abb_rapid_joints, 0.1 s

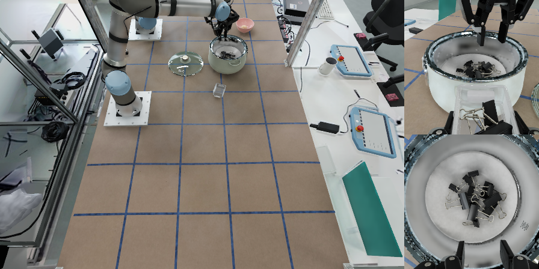R joints 116 -64 80 -109 -93 80, 556 38 177, 5 -2 -100, -80 -60 -3, 44. L joints -67 -102 -127 -51 28 102, 532 195 148, 27 -85 -46, -95 -30 0, 64. Camera 429 -1113 1015, 0 48 -88, 100 0 0
T_ROB_R: MoveAbsJ [116.5,-63.7,79.6,-109.3,-93.0,79.7], vmax, fine, tool0;
T_ROB_R: g_MoveTo 43.9;
T_ROB_L: MoveAbsJ [-67.0,-101.9,-127.4,-50.9,28.1,101.8], vmax, fine, tool0;
T_ROB_L: g_MoveTo 64.3;

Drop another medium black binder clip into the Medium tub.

T_ROB_R: MoveAbsJ [113.8,-66.9,85.0,-111.9,-93.5,74.9], vmax, fine, tool0;
T_ROB_R: g_MoveTo 44.7;
T_ROB_L: g_MoveTo 24.3;
